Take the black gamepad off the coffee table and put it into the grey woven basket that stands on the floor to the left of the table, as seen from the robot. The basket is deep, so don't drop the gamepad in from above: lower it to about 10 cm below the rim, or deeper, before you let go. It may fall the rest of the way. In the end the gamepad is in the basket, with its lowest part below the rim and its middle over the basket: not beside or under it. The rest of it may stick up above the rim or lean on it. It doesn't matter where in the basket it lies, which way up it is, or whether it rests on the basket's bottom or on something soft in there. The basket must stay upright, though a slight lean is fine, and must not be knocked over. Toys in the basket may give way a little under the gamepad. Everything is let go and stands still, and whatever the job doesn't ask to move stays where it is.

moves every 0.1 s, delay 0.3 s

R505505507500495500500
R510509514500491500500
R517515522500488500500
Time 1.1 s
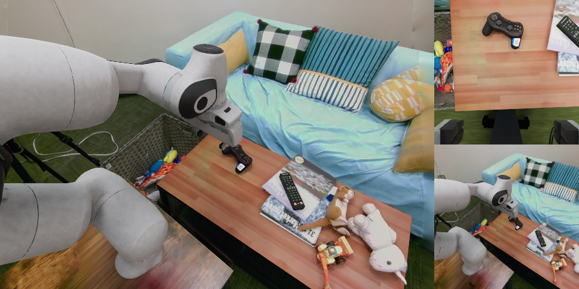C546 R500630371500600499579500439078e430544283

R520516525500485500500
R520517526500484500500
R519517525500485500500
R519517525500485500500
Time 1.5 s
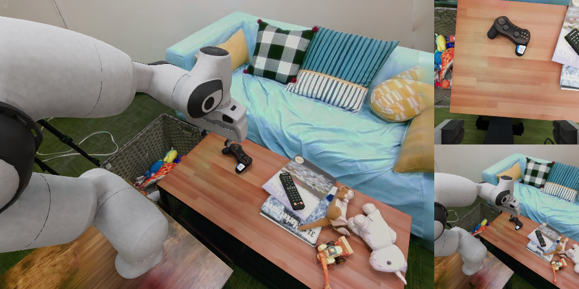C546 R505635379500600500589500454078e437540291

R519517524500485501500
R519518525500485501500
R518519525500485500500
R518519525500485500500
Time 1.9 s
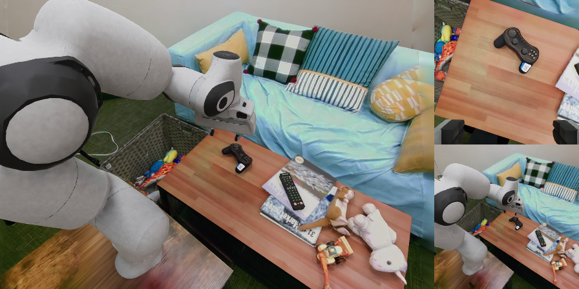C546 R512642388500600499596500473078e447538303

R518519524500485500500
R518520523501485501500
R517521523501484501500
R516522522500484500500
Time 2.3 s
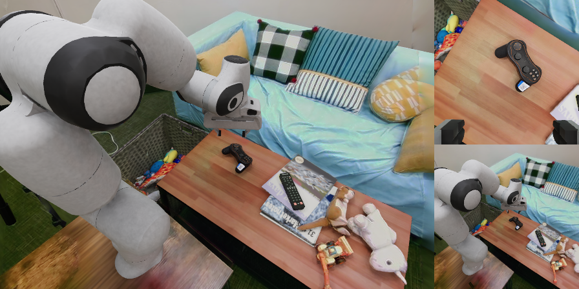C546 R520650399501600499600499499078e458539318

R517523522500485500500
R510514513500492500500
R508513510500493500500
R507513510500490500500
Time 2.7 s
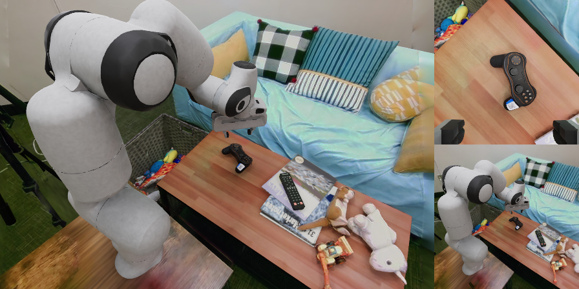C546 R526658407500600500598500520078e465542329

R509518512500491500500
R506513508500496501500
R503507504501496500500
R502507503501494500500
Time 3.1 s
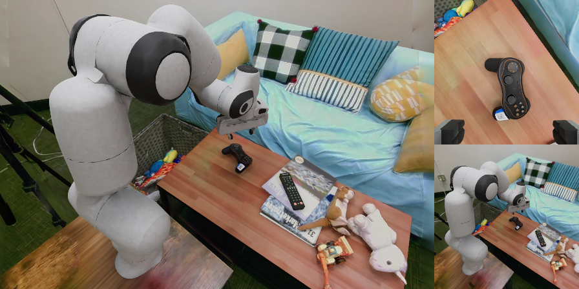C546 R530666413500600499594500534078e469545336

R502511503500495500500
R502511502500497501500
R502507503500497500500
R502507502500497500500
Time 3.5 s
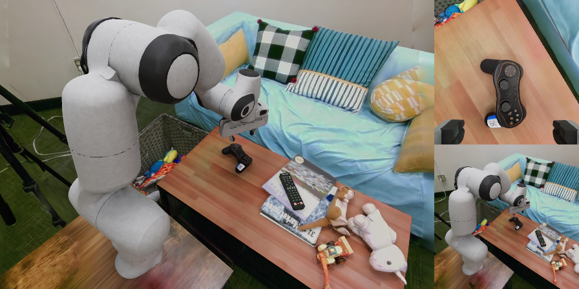C546 R531669414500600500591500540078e472547340

R502508503500496500500
R503508503500496500500
R502504502
R501502501
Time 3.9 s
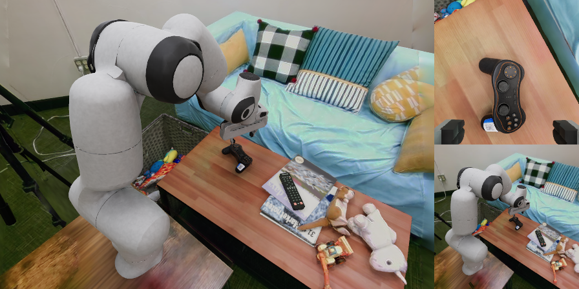C546 R531672414500600500590500544078e473548342

hold
hold
hold
R500513500
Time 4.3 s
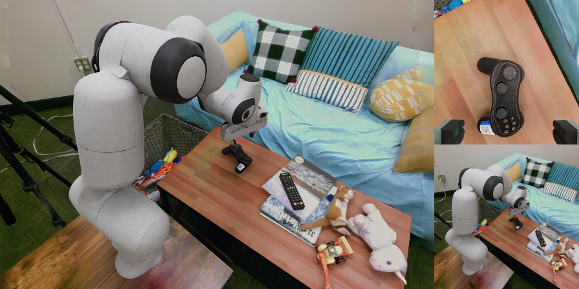C546 R532673415500600500589500546078e475550344

R499525501
R498533501
R499530502
R500525502
R500523501
R500517501
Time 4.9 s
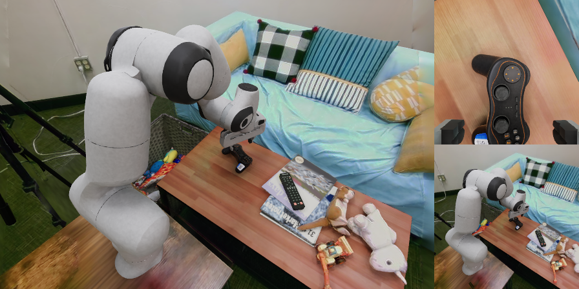C546 R531685415500600500589500546078e478554349

R500513501
R501511501
R501513500
R501511500
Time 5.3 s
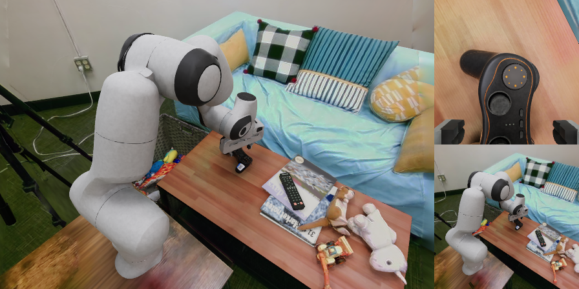C546 R531692415500600500589500546078e481558353

R500507501
R500505501
R500506501
R500508500
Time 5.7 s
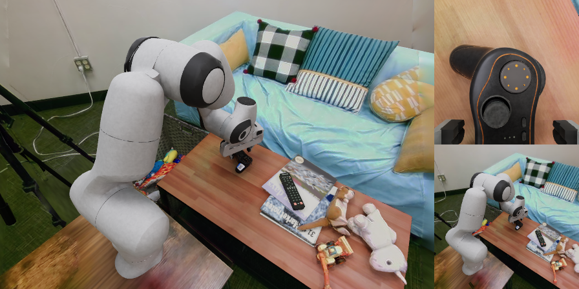C546 R531697415500600500589500546078e483561355

R500507501
R500504501501501500494
R501501501501501500494
R500500500500500500487
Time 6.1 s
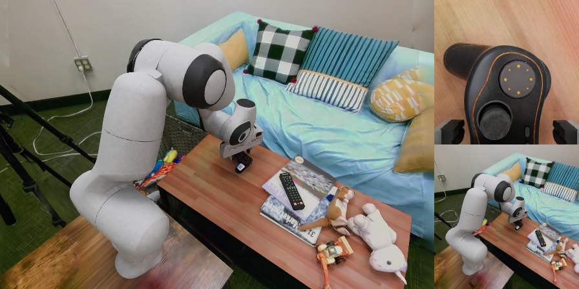C546 R531699415500600500589500546078e483562356

R500500499500500500487
R500500499500500500494
R500500499500500500487
R500500500500500500487
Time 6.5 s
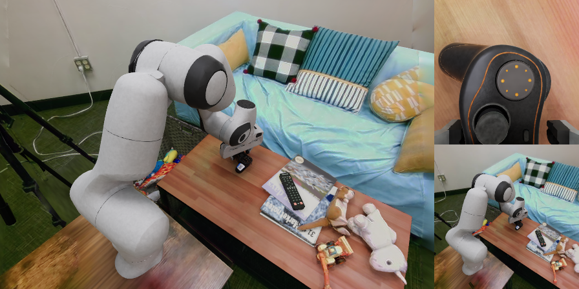C546 R531700416500600500589500546061e484562356

R500500500500500500487
R500500500500500500494
R500500500500500500494
R500500500500500500494
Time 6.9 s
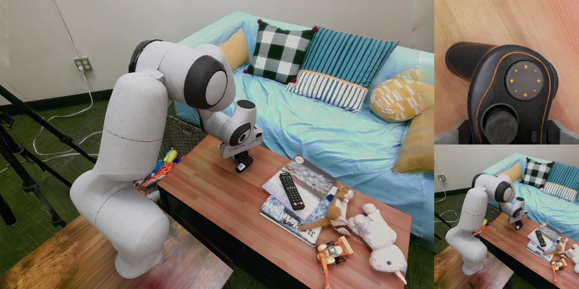C546 R531700415500600500589500546054e484562356

R500500500500500500504
hold
hold
R500491500
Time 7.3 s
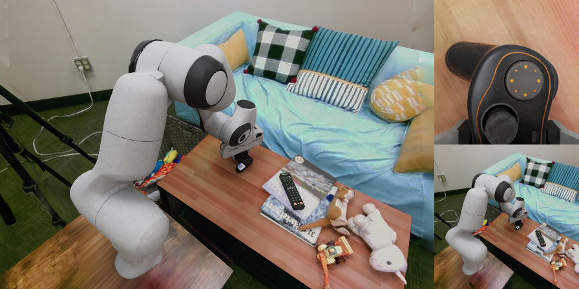C546 R531700415500600500589500546054e483562355

R500482500
R496471502
R492466503
R483471507
R478477510
R473486514
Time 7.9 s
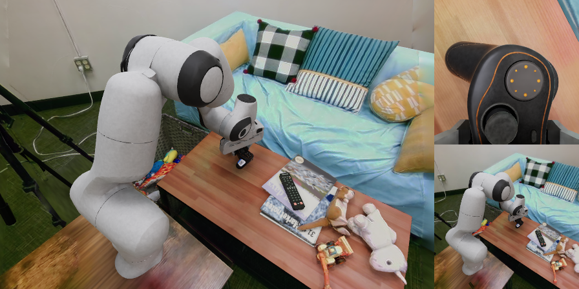C546 R530690417500600501589500546054e480557352

R472490515
R471494515501500500500
R471497515
R471499515
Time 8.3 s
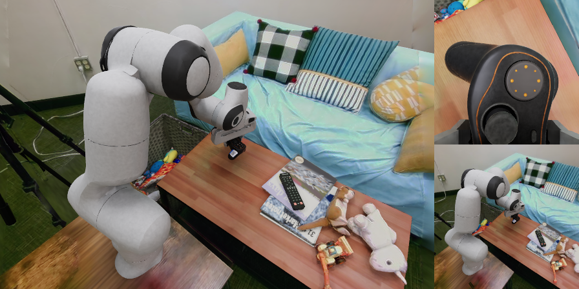C546 R519683422500600501589500546054e474553350

R471499516
R471499517501500500500
R472499517
R472500517
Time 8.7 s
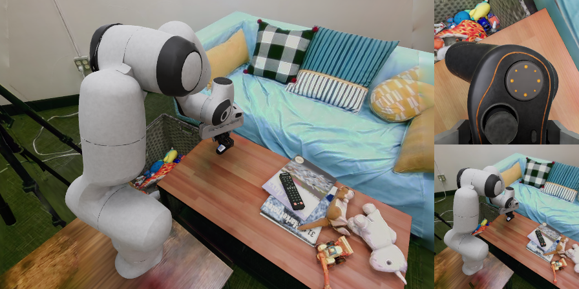C546 R506682429500600502589500546054e470552351

R471500518501501500500
R471500518
R472500516
R472500517501500500500
